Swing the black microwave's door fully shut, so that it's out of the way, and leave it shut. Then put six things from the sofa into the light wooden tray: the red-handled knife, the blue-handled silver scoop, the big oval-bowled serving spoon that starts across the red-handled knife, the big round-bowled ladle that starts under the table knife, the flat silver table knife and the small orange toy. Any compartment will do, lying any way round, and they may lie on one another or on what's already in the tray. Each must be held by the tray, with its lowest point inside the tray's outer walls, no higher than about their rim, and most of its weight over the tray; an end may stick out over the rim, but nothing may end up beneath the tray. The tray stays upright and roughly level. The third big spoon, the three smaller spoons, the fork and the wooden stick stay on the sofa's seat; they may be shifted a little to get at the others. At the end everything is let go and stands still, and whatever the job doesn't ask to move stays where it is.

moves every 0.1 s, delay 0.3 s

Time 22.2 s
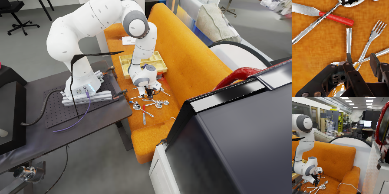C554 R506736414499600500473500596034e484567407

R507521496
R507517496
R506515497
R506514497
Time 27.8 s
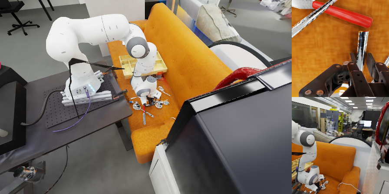C554 R509760412500600500471500596023e484592405

R500499500500500500478
R499499500500500500486
R499499501500500500486
R499499501500500500486
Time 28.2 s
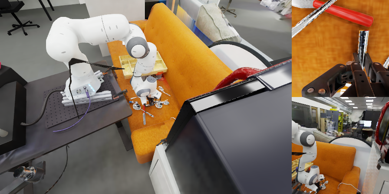C554 R510760412501600500471500596014e484592405

hold
hold
hold
hold
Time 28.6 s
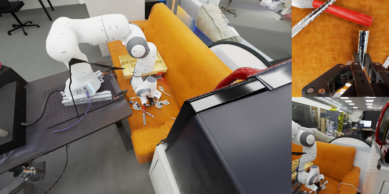C554 R510760412501600500472500596014e484592405

R499496499
R499493499
R499483500
R498473500
R498458502
R497444504
R497435505
R495430506
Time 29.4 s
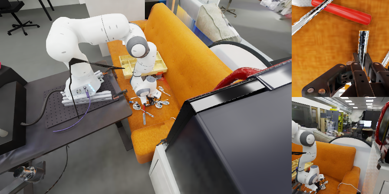C554 R510759413502600501472500596014e484591405

R493440504
R491451502499500503490
R489467499499501503490
R490480497498501504490
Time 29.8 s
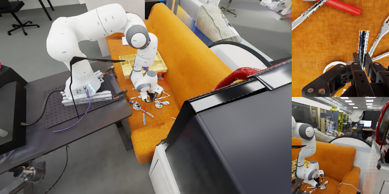C554 R512747415503600501471500596014e485579407

R491487497498501503490
R493491498498501503490
R495491498499501503490
R496491498499501503490
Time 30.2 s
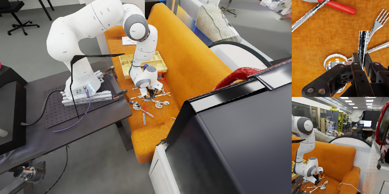C554 R511737416503600501471500596014e484569407

R497490498
R498491498
R499493499
R499497500
